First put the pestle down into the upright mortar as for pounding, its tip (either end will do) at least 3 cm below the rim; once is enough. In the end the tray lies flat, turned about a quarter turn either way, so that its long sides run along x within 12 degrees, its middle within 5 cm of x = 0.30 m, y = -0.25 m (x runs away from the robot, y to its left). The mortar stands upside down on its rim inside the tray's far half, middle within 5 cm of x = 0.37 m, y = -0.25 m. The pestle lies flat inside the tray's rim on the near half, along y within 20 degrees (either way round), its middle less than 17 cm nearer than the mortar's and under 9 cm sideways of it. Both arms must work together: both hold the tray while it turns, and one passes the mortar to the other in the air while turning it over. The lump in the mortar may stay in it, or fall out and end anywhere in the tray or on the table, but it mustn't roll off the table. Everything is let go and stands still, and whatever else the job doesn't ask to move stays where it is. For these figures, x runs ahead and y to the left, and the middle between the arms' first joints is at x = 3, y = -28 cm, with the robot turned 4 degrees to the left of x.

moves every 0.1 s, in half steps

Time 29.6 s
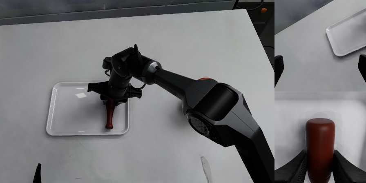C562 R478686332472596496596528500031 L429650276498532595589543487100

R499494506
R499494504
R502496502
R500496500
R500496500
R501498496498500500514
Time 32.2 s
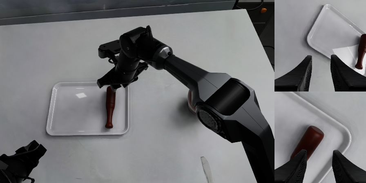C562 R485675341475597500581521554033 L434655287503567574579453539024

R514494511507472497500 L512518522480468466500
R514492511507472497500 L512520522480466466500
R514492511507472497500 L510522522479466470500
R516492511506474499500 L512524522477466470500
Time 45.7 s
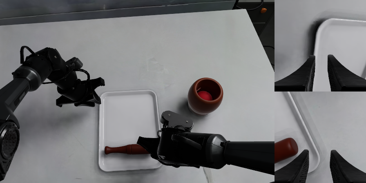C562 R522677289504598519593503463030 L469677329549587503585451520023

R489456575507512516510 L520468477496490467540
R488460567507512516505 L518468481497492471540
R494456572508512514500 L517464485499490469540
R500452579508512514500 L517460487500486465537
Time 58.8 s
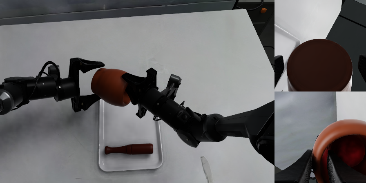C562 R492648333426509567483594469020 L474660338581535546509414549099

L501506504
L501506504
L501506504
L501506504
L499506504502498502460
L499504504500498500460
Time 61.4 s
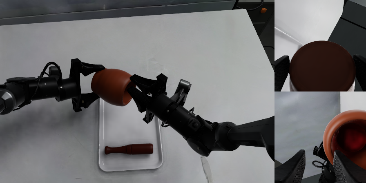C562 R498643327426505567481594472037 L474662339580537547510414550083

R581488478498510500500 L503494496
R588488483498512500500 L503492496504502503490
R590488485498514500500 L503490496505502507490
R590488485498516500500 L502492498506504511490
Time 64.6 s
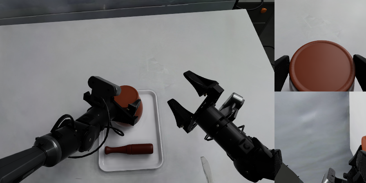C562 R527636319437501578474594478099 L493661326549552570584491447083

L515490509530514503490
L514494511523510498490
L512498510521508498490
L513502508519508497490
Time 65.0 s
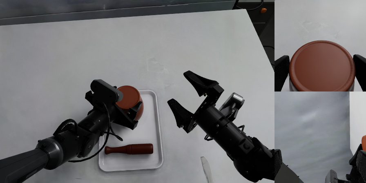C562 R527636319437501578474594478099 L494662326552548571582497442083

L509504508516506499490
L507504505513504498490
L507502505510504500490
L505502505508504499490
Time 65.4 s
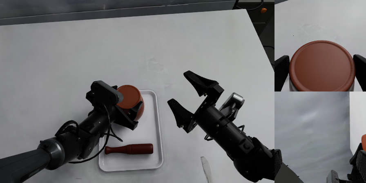C562 R527636319437501578474594478099 L494662326553545572581498442083

L505502505508504499490
L506502503506504499490
L506502503506502499490
L506502503
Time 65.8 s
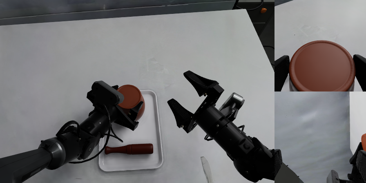C562 R527636319437501578474594478099 L495662327554543572580499441083

hold
hold
hold
hold
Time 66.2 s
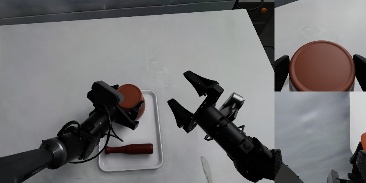C562 R527636319437501578474594478099 L495662327554542573581499441083

hold
L500502498500502502518
L500500498500502502518
L500502498500502502514
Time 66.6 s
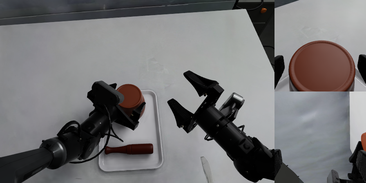C562 R527636319437501578474594478099 L495662327554542573580500440099

L498500500
hold
hold
hold
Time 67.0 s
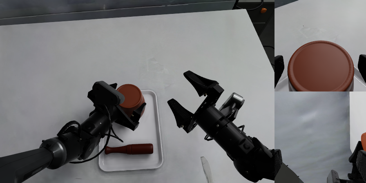C562 R527636319437501578474594478099 L495662327555542572580501440099

L495476493500498498500
L490452486
L480426474505498495500
L471414467507498493500
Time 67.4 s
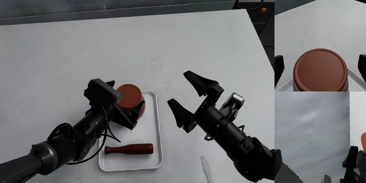C562 R527636319437501578474594478099 L494654324555539573580501439099

L465416457512498492500
L462422453514498490500
L465438457512498490500
L470450464512498492500
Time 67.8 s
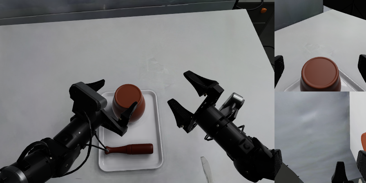C562 R527636319437501578474594478099 L489641317557530576580502440099

L479472478505498495500
L488486490
L494496497
L496500499
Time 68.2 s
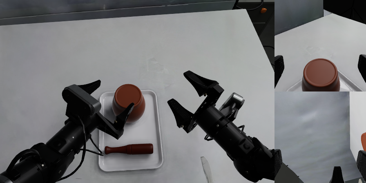C562 R527636319437501578474594478099 L487638315557528577580502440099

L496500499
L496500499
hold
hold
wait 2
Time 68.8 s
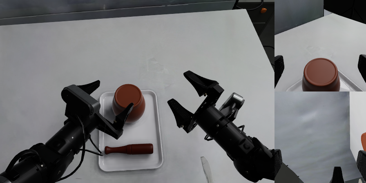C562 R527636319437501578474594478099 L487638315557528577580501440099

hold
hold
hold
hold
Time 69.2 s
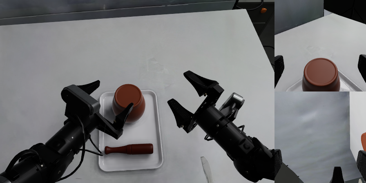C562 R527636319437501578474594478099 L487638315557528577580501440099

hold
hold
hold
hold
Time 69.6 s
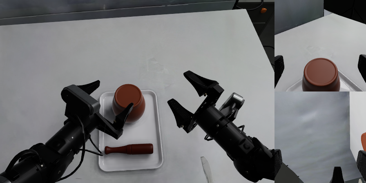C562 R527636319437501578474594478099 L487638315557528577580501440099

hold
hold
hold
hold
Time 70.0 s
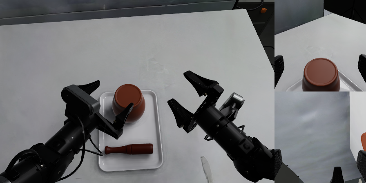C562 R527636319437501578474594478099 L487638315557528577580501440099

done
